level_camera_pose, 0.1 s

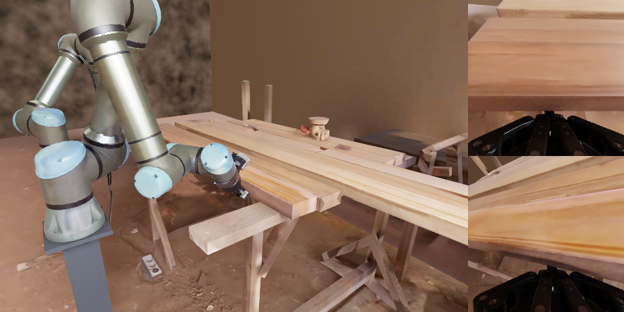R 7 462 897, 19 69 70, 76 35 -55, 1. L -551 509 1707, 55 77 34, 57 -5 -82, 1. Camera 463, 0 34 94, 100 0 0
R502616474519569570576535445001 L362627677555577534557495418001

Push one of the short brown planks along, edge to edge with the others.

R504615475519568571576535446000 L364626678555576534557495418000
